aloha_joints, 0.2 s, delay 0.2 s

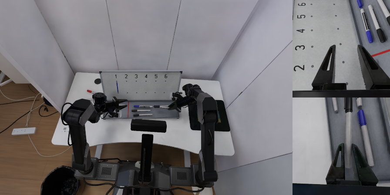R joints 10 137 -105 48 43 -71, 406 -139 79, -9 71 -70, 98 -6 -18, 13. L joints -8 112 -32 -57 -47 93, 375 155 150, 48 -81 -33, -46 9 -88, 37. Camera -109 5 1059, 51 2 -86, 8 -100 3
[-0.138, 1.958, -0.554, -0.995, -0.826, 1.621, 0.40, 0.171, 2.385, -1.826, 0.833, 0.756, -1.242, 0.14]

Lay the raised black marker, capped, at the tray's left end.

[-0.176, 1.969, -0.528, -1.047, -0.803, 1.613, 0.41, 0.407, 2.283, -1.782, 0.713, 0.756, -0.769, 0.00]
